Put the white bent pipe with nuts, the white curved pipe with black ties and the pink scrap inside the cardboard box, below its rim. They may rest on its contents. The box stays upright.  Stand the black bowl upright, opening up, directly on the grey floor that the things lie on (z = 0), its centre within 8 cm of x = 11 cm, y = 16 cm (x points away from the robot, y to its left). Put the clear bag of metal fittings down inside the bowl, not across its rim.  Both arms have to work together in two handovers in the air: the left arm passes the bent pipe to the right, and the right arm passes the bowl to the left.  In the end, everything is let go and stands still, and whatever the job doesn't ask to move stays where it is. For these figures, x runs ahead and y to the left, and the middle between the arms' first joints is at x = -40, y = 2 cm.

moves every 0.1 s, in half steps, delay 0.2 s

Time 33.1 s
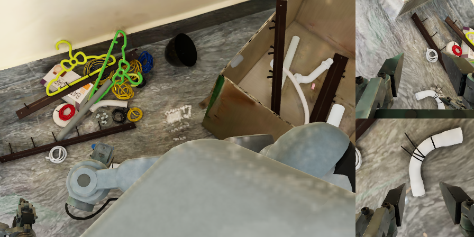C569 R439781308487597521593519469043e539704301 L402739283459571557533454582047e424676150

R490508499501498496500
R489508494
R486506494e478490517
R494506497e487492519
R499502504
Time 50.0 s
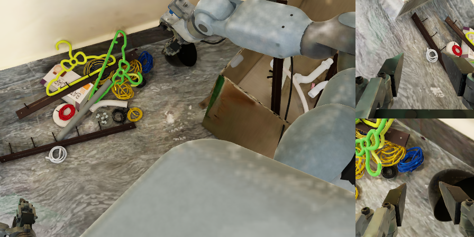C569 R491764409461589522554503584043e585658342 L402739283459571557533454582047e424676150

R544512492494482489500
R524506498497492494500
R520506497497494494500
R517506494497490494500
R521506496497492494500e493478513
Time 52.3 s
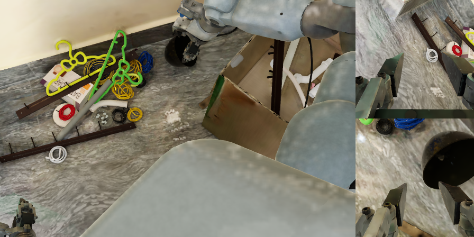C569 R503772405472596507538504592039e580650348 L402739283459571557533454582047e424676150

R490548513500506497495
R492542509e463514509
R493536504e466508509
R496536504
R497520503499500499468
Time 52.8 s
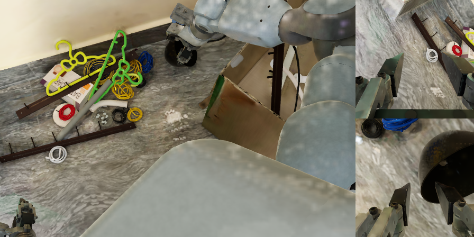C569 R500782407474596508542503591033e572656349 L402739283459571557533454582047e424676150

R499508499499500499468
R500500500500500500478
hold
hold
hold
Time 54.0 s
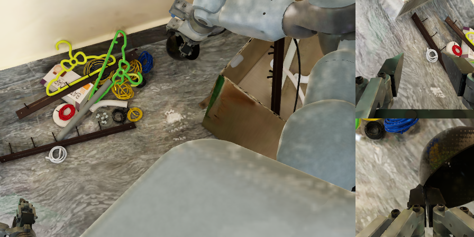C569 R500771408475596508543504590003e575651350 L402739283459571557533454582047e424676150

R497490500
hold
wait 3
L507504510496506504500
L514508520494512509500
L529514536493518516500
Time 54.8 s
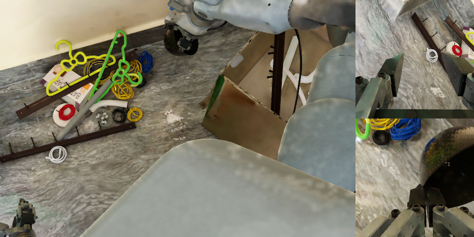C569 R499768408475596508542503591003e576646352 L402739283458571556534455582047e424678152

L534520545490524521500
Re492482509 L546524553489528523500
Re490478510 L542524552489528523500
R504498504 L546526553489528523500
L542526552489528526500e509532551
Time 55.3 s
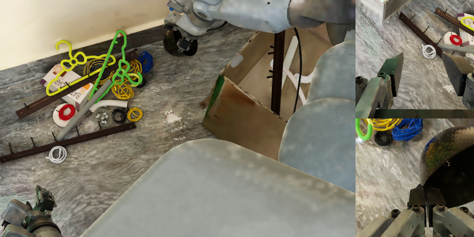C569 R499768407475596508542504591003e576645352 L411743295458568560558470576047e424684161

L543528553488528524500e509530551
L543528553488528524500
Re490480510 L539524552489528526500
Re490478510 L540524548489528526500
R490494499503506500498 L536524543489528526500
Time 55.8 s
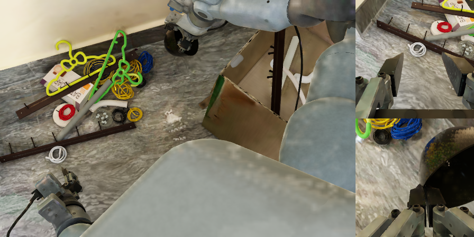C569 R499768407474596508542504591003e575644353 L421748308458564564580493560047e425690173

R473492490503514506498 L534522542489528526500
R453488476503524508498 L529520536490528527500
R446486469504530510498 L530520535492528526500
R433482463504532513498 L527520529490528527500
R432484461504532516498e496498501 L524518527492528528500
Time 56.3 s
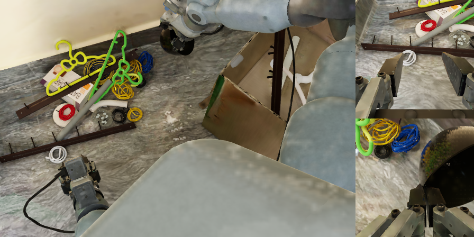C569 R492765406472595517556502583003e575643353 L429752318459560569591517538047e423692184

R434486458503532514498e489498506 L523516522493528527495
R437488455500532511498 L521518518493528527495
R433488454497532511498 L519516518492528528500
R436492451497534511498 L519516518492528528500
R440496450493534510498 L517514520493528527500
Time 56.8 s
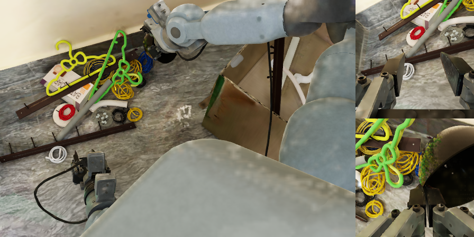C569 R475760399468590529578508562003e574646353 L434756324463555575590542514042e418690192

R440498444490532510498 L519516518493528527500
R443498447487532510498 L517516517493528530500
R446502441485530510498 L519516518493528530500
R448504441483530509498 L519516518493528527500e475474548
R450506440480530509498e466540492 L516514518493526527500e475472551
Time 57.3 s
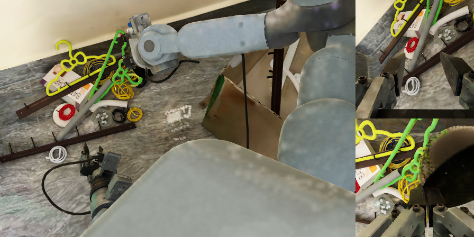C569 R460757388468589532591520535003e567653352 L440759330470550581577563490042e413686200

R450506440477530509498e467542488 L514512520493528530500
R451508438477530509498 L519514518493528530500
R453508440479530507498 L516514518493528530500
R453508440479530507498 L517516517495528528500
R457508444480528509498 L513514515495526526500
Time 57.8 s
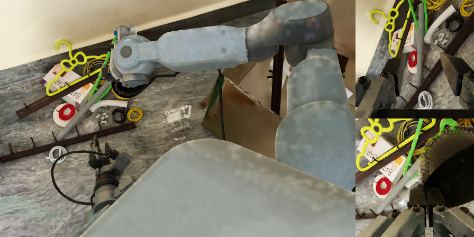C569 R447757375467591525594533505003e559662350 L445762334478548585554578470042e409680211

R466508452483522506498 L510514513495520523500
R476510459486518503498 L507508513496516518500
R487510473492510500498e484518490 L506506506497510511500e495482528
R491510475492508500498e487518490 L501504504497508509500e493482524
R490510473492510500498 L504504504499510510500
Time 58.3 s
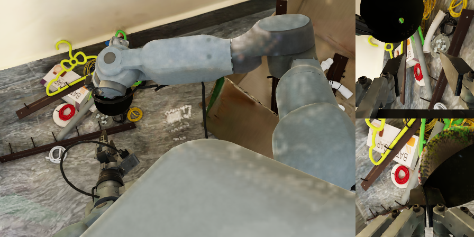C569 R438757366464591521591539484003e553668347 L448764338484548586535585460042e407676220

R487508473492510500498 L503504506499508510500
R490508473493506499498 L503506503497506509500
R494508477493506499498 L504504504497506506500
R493510476493506499498 L501504504497506506500
R493510479493506499498 L501504504499506507500
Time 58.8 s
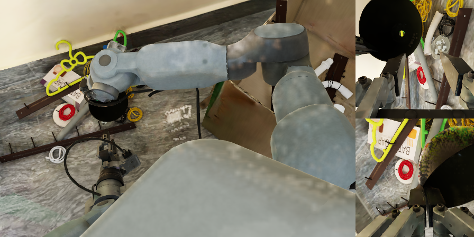C569 R435757363464591519588540475003e551671345 L449765339486548587526586456042e407673224

R493508476493504499498 L503502503499506507500
R497508483
R500508486
R504508487
R503508486
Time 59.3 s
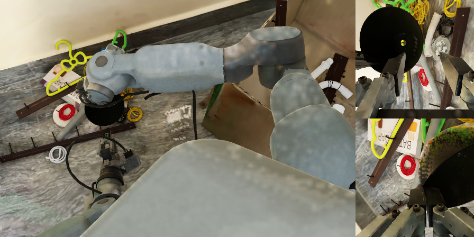C569 R433757361463591518587541471003e550672344 L450765340487548587521587455042e407672226

R504508487
R501504493
hold
hold
hold
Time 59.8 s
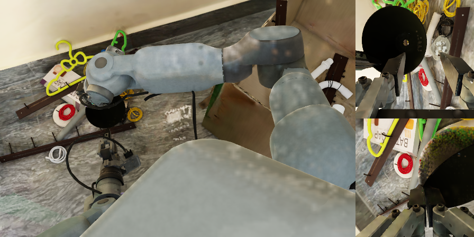C569 R433758360464592517587539471003e549672345 L450766339487548587521587455042e407672226

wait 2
L502506510497498500494
L504512518494496497494
L503516528494494497492
L498518531496494499495
L497518525496496499500
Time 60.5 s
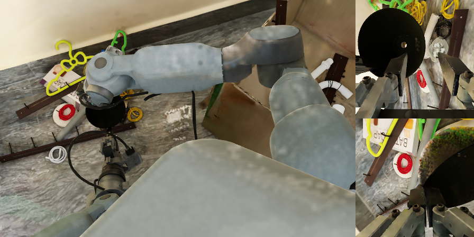C569 R433758359464592517587539471003e549672345 L450768343486551585523585452036e408673229

L495514520
L495510517
L496510516
L496510513
L496510513
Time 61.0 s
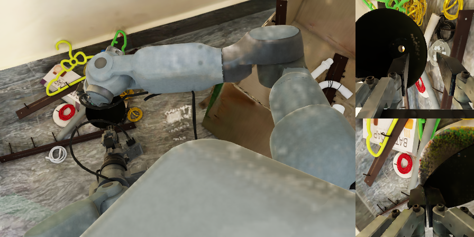C569 R433758359464592517587539471003e549672345 L450771348485553584523584451033e412674233

L496508513
L497506509
L499504504500498500467e506510491
L499504501500498500467e504512490
L497502500499498499478
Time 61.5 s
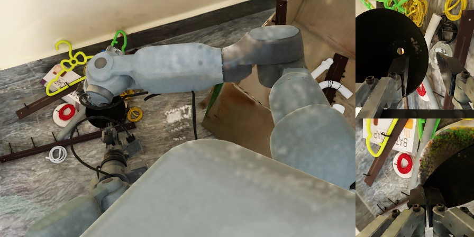C569 R433758359464592517587539471003e549672345 L450772350485553584523584451023e413675234

L496498501
L496498501
L494498503
L496498501
L496498501
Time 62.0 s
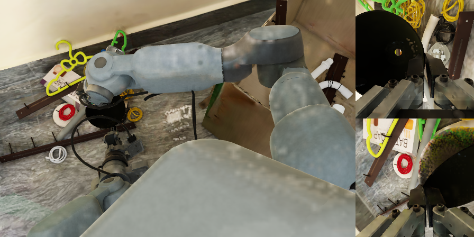C569 R433758360464592517587539471003e549672345 L450773350485554583524583450005e414676233

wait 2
R501500499500500500530
R501498499500500500530
R501498499500500500524
R500500500500502500507 L504502499
R507482499 L504502499
R514464494 L504502499
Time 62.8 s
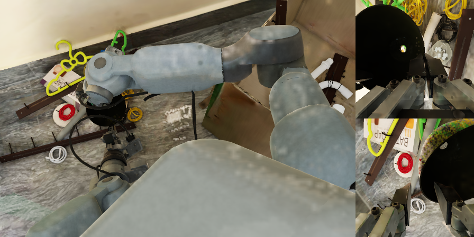C569 R433758360464592517587539471031e550671345 L449773350485553583524584451003e413676233

R515452493 L491504486496498496499
R514448494 L478504473490496490499
R506472497504492501500 L463504458484494485499
R499498501507486499500e500504497 L456500457483492483499
R497524503513478493500e491508494 L454500452481490482499e460474455
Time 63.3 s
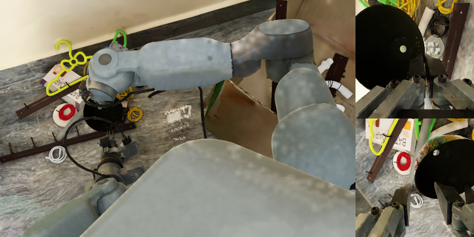C569 R437750357465592517588539472031e553669346 L445774345486560579531578446003e410673230

R500536500515472493500 L457500450481490482499e463474455
R501544499517468491500 L457500450481490482499
R500542503518468490500 L456500451483490483499
R497540506518468490500 L456498451484490485499
R497540506518466490500 L456500448484490485499
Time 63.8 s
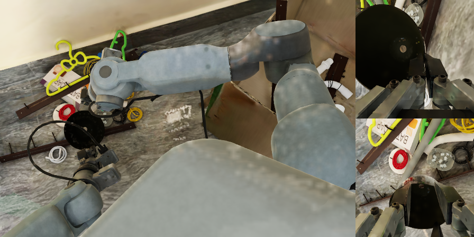C569 R437758358466592521594534501031e551670346 L433776331490575565547562437003e400666220

R500540506518466490500 L457500450484490485499
R499538504518466490500 L454500450486488486499
R499534504517466489509 L454500450486488486499
R499534507515466490509e486506497 L457502447484490487499
R499530510515466490514e487506496 L456500448486490489499
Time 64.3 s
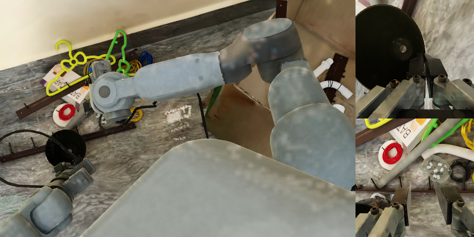C569 R437768358468591525591523535033e547669347 L422778317495585553561545434003e394660211

R501532507514468489509 L456500448487488487499
R501528504514470489515 L458502451489488489499
R500520508511474491511 L464500459489490492499
R500514508508478491508 L471500469490492493499
R497508509504488496500 L481498485496496496499
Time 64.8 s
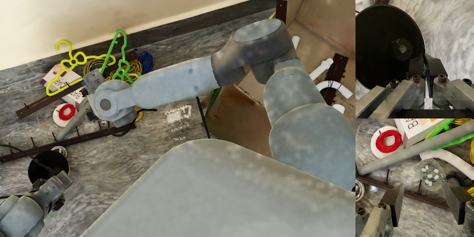C569 R437775359469591527579509561054e544669347 L413779304499591542571530436003e391654204

R494504506504490499512 L484500485497496497499
R497504506506490497512 L487500482497496497499e493482499
R499506504504490496509 L484500482497496497499e493480501
R496504504503490497500 L486500486496498499499
R496502507503492497500 L489502486
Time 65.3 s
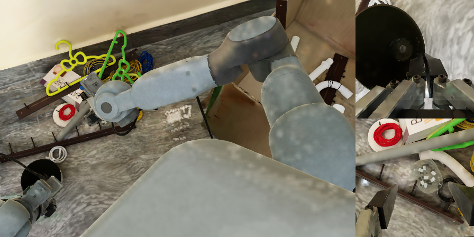C569 R438777360470591527572503569067e542668347 L408779299500592539574526438003e390652202

R497502506504492499500 L489502486497498497499
R496502504504492499500 L490502485497496497499
R499502504503494497500 L489502486497496497499
R496500504 L494500492
R494498503 L497500497
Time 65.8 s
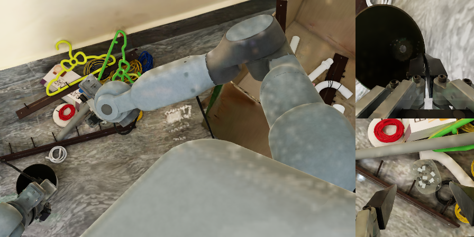C569 R438779360470592527567500574067e541668348 L406779296501593536576523439003e389650202

R496498501
R497498503
R497498503
R497498503
hold
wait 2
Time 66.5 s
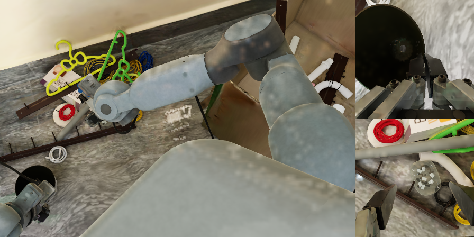C569 R438778361470591528567500574067e539668348 L406779296502593536576522439003e389650201

hold
R496514507496500496500
R492528511491500492500
R489542523487500485493
R489552531486502480493
R492548534490504485493 L499506496497500506499
R497542528493504490500e440494489 L497512492497500511499e500498517
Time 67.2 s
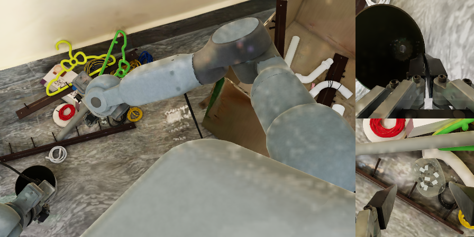C569 R435786362479596518566500575063e532669346 L406779296502593536576522439003e389650202

R503536517497502494500e458490495 L504516493497500511499e500500520
R504530516 L506518491496500507499
R504530507 L503518497
R506532503 L501520499
R507534499 L500514497
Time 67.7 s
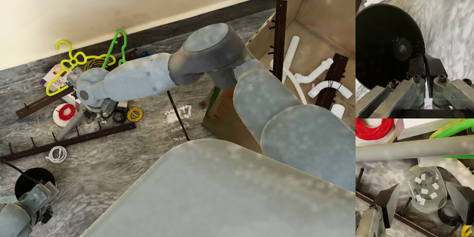C569 R434794366483597516567500575060e520669343 L405783295495594534575526439003e389650204

R507534499e476502490 L499504499
R506522500499500499460e480496495 L500502497500500500525e497490511
R504506504500500497460 L500502497500500500525e497490511
R501500504500500500460 L500502497499502501520
R500500500500500500460 L500500500500500500506
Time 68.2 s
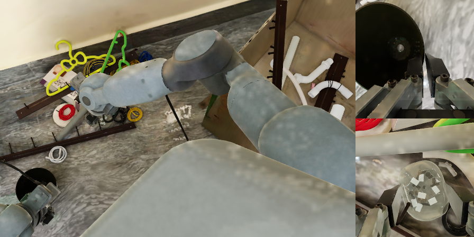C569 R434800366483597515567500574051e517670341 L405784294495594534575526439021e390651206

R500500500500500500460
R501500501500500500460
hold
R501488501 L500490494
R501476501 L500478492
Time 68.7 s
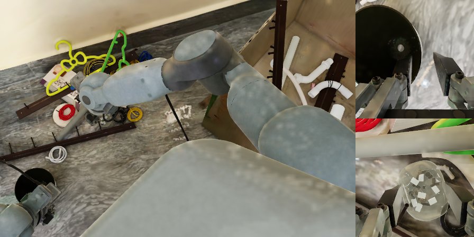C569 R434800366483597515567500575051e517669342 L405784294495594534575526439026e389649205

R501462504 L501464487
R501454504 L504458484
R504448504 L501452473
R507446504e520458531 L497448463e485450466
R511434500e529450536 L488438446e485438449
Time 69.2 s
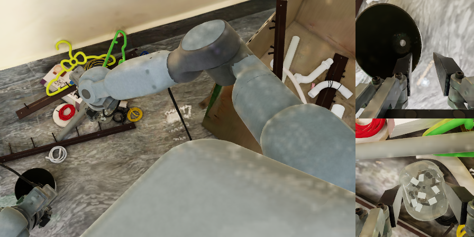C569 R436792367484597515567499574051e522665346 L405776291495594534575526439026e387644200

R518424501 L484428437
R517432494 L485438444
R513446490 L492452456
R503470491 L500474477
R500488497e497484506 L501492490
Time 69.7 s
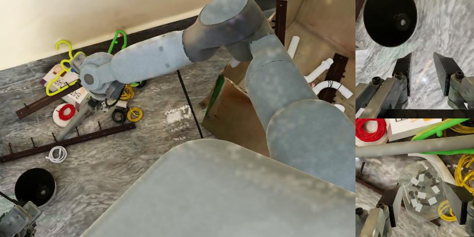C569 R441777367484597515567499574051e529656353 L401762278495594534575526439026e385632187

Re493490504 L504500499
hold
R497500497
R496500496
R497500497
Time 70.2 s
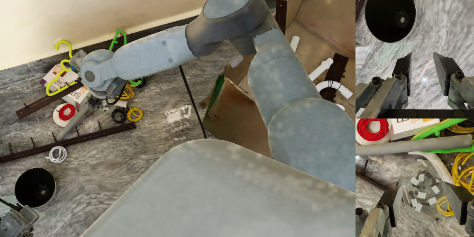C569 R441775367484597515567500575051e530653354 L401761277495594534575526439026e386630185

hold
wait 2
R489500483501496501490
R477500466501490504490
R467502445501484504490
R464502440501482504490
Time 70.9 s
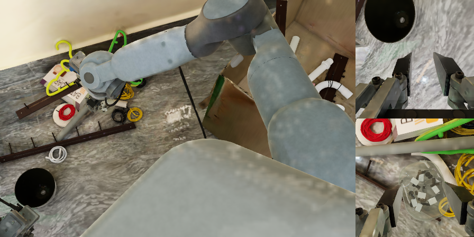C569 R438775365481597516564500577051e529653354 L401761277495594534575526439026e386630185

R463504435500480506490e470494496
R464504437500482506490e470492496
R467500442501482504490
R461498440501480504490
R461500440501480504490
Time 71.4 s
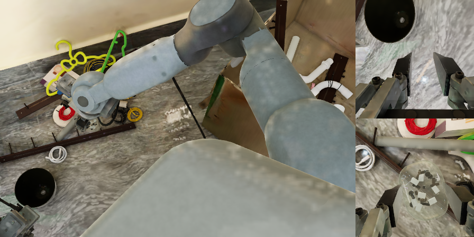C569 R429775350475596513551502586051e523653352 L401761277495594534575526439026e386630185

R461500440503480506490
R463500441501480507490
R464500437500480506490
R465500438501480504490e462494488
R464500437501478504490e457492486
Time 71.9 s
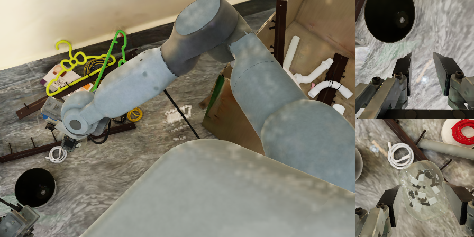C569 R419775335468594509535503594051e516654350 L401761277495594534575526439026e386630185

R463498441503476503490
R464498445503478503490
R464498445501478504490
R465500447501478504490
R480500472501488501490
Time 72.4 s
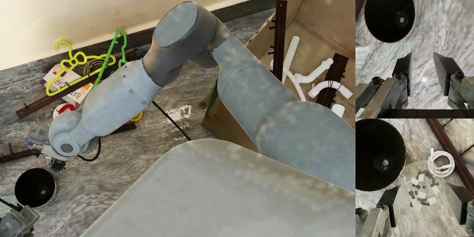C569 R409774318462593503515503599051e507654346 L401761277495594534575526439026e386630185

R481500476501488501490
R480500475503486503490
R477498466501486501490
R487500482503492500490
R489500492503494500490
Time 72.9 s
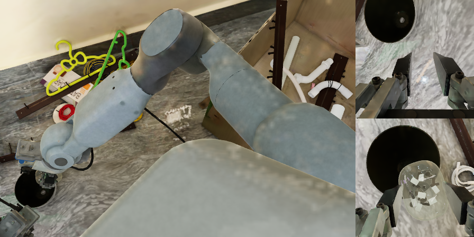C569 R403774309460592498502503600051e502654343 L401761277495594534575526439026e386630185

R490500490501494501490
R489498486501494501490
R490500490501494501490e482488493
R491500492500494500490e482488493
R491500497503494500490
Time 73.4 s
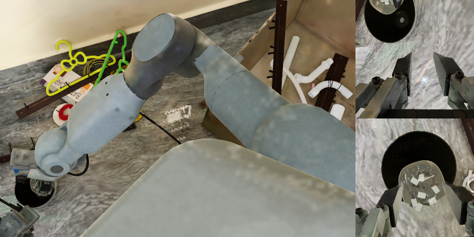C569 R401774304460591497496502600051e498653341 L401761277495594534575526439026e386630185

R490500496
R491500492500496500490
R497500497
R500500506
R500500506
